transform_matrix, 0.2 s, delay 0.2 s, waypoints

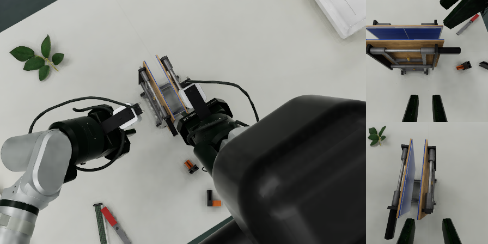R 285 -41 190, 61 -2 -79, -3 -100 1, 34. L 345 105 182, -6 -61 -79, -99 11 -1, 17. Camera 156 80 1167, 13 -9 -99, -56 -83 0
right matrix: 0.790 -0.032 0.612 0.285 -0.022 -0.999 -0.024 -0.041 0.612 0.006 -0.791 0.190; gripper: 0.034
left matrix: -0.091 -0.994 -0.061 0.345 -0.781 0.109 -0.615 0.105 0.618 -0.008 -0.786 0.182; gripper: 0.017

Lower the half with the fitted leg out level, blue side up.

right matrix: 0.793 -0.101 0.600 0.276 -0.019 -0.990 -0.143 -0.032 0.608 0.102 -0.787 0.185
left matrix: -0.092 -0.993 -0.073 0.345 -0.775 0.117 -0.621 0.105 0.625 -0.001 -0.781 0.182
